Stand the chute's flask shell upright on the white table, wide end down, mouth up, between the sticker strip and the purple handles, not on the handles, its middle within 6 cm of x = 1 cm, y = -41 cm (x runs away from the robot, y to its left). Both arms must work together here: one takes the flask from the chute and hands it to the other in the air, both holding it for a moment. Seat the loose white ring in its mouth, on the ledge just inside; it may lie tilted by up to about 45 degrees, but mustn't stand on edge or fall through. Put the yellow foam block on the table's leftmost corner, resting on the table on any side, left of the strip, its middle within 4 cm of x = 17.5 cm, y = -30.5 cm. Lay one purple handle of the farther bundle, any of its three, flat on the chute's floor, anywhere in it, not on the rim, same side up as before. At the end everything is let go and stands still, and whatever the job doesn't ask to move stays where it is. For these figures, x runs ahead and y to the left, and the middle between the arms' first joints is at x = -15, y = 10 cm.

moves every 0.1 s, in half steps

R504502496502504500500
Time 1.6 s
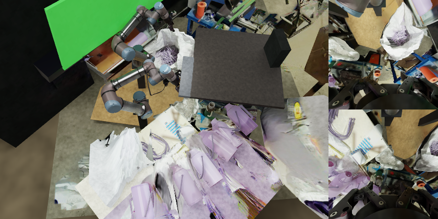C563 R540947530547588505492499600088 L527942696548587505493498600087

R518508484504516504500
R537520463508534508500
R561536437514556512500
R582552404520580516500
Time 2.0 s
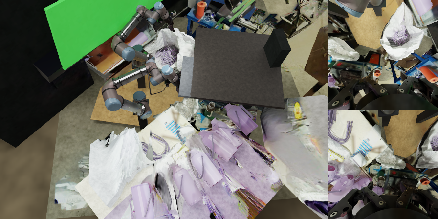C563 R544949526545589502504496600088 L527942696548587505493498600087

R597574366526602519500
R606598326530622521500
R606622286534638523500
R580602322526610517500
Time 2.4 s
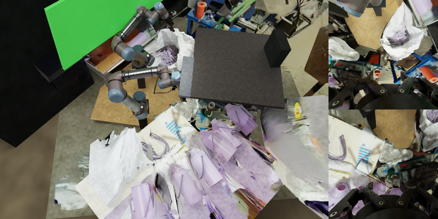C563 R556959508536593493550487586088 L527942696548587505493498600087

R568620295528618517500
R549642267530626515500
R534616309524600514500
R515640276526612513500
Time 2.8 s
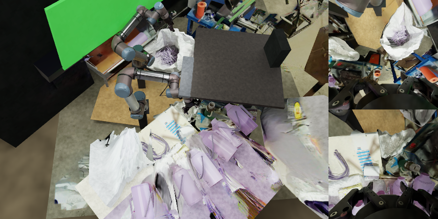C563 R563974483525596489584484551088 L527942696548587505493498600087

R493660254526620513500
R488630300520596510500
R465648281522606510500
R443658277522608510500
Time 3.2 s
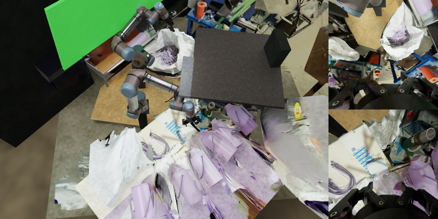C563 R562991457515598490599486508088 L527942696548587505493498600087

R450628325518586508500
R434634323518588508500
R427630337516582508500
R425622352514576508500
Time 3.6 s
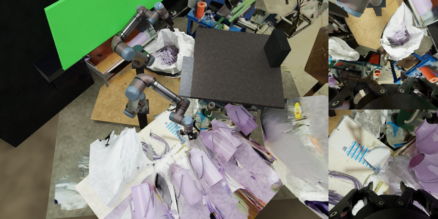C563 R555999436509599493595490471088 L527942696548587505493498600087

R436600381512560506500
R454568421508540504500
R471542453504524502500
R486522476502512500500
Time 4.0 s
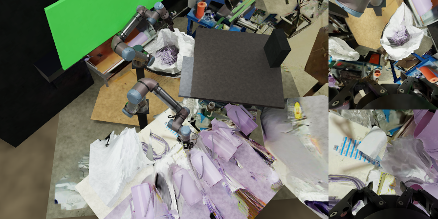C563 R548999424505600496587493452088 L527942696548587505493498600087

R494510488500506500500
R498506494
R498504498
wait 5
R506534498500498500500
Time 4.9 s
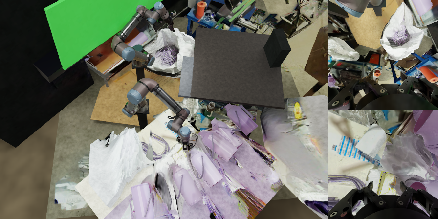C563 R548999423506600495586493450088 L527942696548587505493498600087

R516592496498494498500
R520620498498490498500
R518606498498492498500
R512576502498494498500
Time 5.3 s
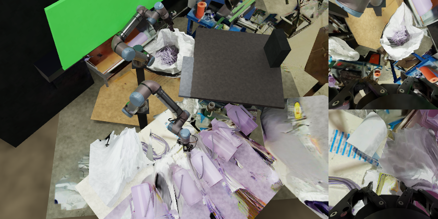C563 R549999423506600495588492453088 L527942696548587505493498600087

R508542502
R504522502
R502510502
R502504502
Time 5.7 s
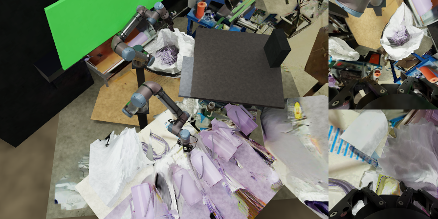C563 R550999423507600494588491453088 L527942696548587505493498600087

hold
hold
hold
R502500500500498502465 L500500500500500500460
R500500500500498500465 L500500500500500500460
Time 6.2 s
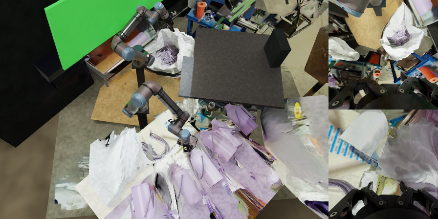C563 R550999423507600494588491454088 L527942696548587505493498600087

R500500498500500500465 L500500500500500500460
hold
R500500498500500500479 L500500500500500500468
R496502500502500502483 L500500500500500500484
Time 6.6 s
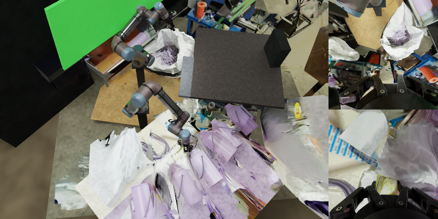C563 R550999423507600494588491454070 L527942696548587505493498600047

R496502500502500502483 L500500500500500500492
R496502500502500502483 L500500500500500500492
hold
hold
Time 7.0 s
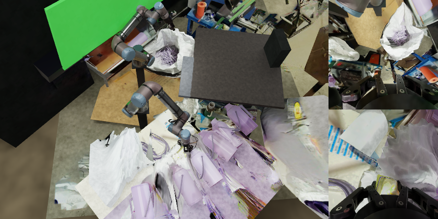C563 R550999423507600494588491454070 L527942696548587505493498600039

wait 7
R496470504
R494412512
R490382518
R492390514
R496420510
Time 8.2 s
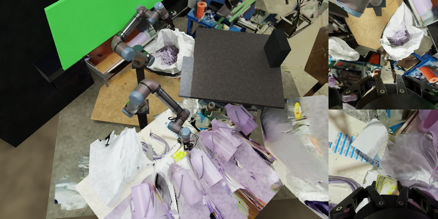C563 R550999424506600495589492454070 L527942696548587505493498600039

R498452506
R498474502
R500484500
R500490500
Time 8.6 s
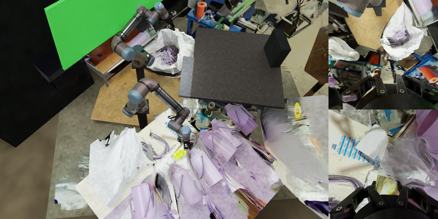C563 R549999425506600495589492454070 L527942696548587505493498600039

R500492498
R500494498
R500494498
R500494498
R500494498
R500494498
R500496498
hold
